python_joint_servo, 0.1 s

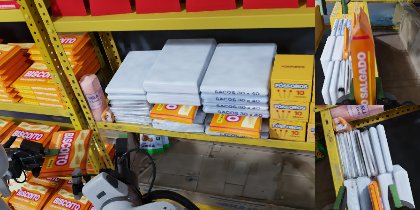R joints -14 -71 68 -149 -23 185 9, 315 178 409, 94 34 -9, 16 -18 97, 57. L joints 15 -3 44 -133 -54 62 -132, 331 423 335, 25 -97 -7, -9 4 -99, 25. Camera -251 -203 1042, 72 33 -62, 25 -95 -20
right.servo_j([-0.238, -1.235, 1.185, -2.604, -0.397, 3.226, 0.150])
right.gripper.move(0.057)
left.servo_j([0.268, -0.055, 0.760, -2.319, -0.937, 1.083, -2.307])
left.gripper.move(0.025)

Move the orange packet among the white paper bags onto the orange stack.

right.servo_j([-0.242, -1.240, 1.161, -2.655, -0.372, 3.263, 0.182])
left.servo_j([0.311, -0.083, 0.793, -2.376, -0.950, 1.178, -2.295])
left.gripper.move(0.000)
